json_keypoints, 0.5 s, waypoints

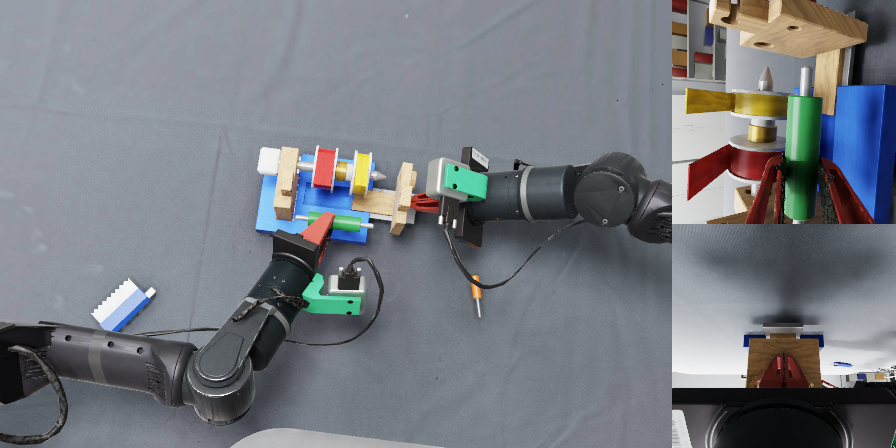R 441 -40 45, 3 81 -59, -100 4 0, 0. L 395 74 75, 81 -36 -47, -51 0 -86, 17. Camera 206 41 921, 22 2 -97, 9 -100 0
{"right": {"points": [436.7, -137.4, 115.6, 450.6, -40.7, 45.2, 430.6, -39.9, 45.2]}, "left": {"points": [298.2, 116.6, 132.4, 385.4, 73.9, 59.4, 404.2, 73.7, 91.5]}}

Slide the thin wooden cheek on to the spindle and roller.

{"right": {"points": [437.1, -137.2, 115.9, 451.2, -40.6, 45.4, 431.2, -39.8, 45.4]}, "left": {"points": [306.8, 114.1, 132.3, 398.1, 70.6, 66.9, 408.2, 70.5, 84.1]}}
